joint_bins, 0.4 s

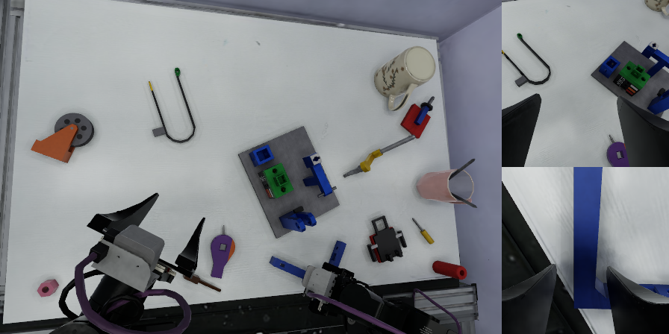R joints 60 61 29 -31 -2 -5, 101 -123 27, 19 41 -89, 91 -42 0, 49. L joints -7 44 40 -8 22 -7, 284 205 252, 86 -48 -19, -45 -87 19, 76. Camera 297 199 700, 12 -23 -97, -2 -97 23

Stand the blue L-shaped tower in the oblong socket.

129 128 128 128 129 128 154 128 128 128 128 128 128 237
